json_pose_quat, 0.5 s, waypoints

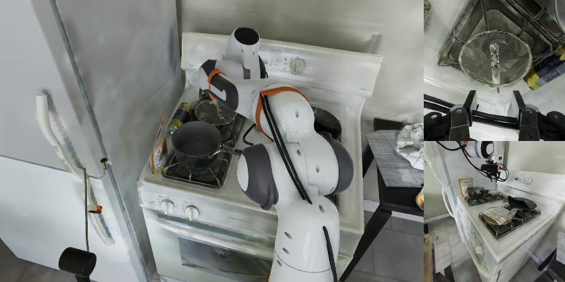R 737 279 184, 36 24 -90, -54 84 0, 47. Camera -232 122 970, 67 14 -73, 20 -98 0
{"arm": {"position": [0.737, 0.279, 0.184], "rotation": [0.213, -0.272, 0.936, 0.064], "gripper": 0.047}}

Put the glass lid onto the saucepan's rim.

{"arm": {"position": [0.764, 0.299, 0.140], "rotation": [0.203, -0.283, 0.936, 0.058]}}
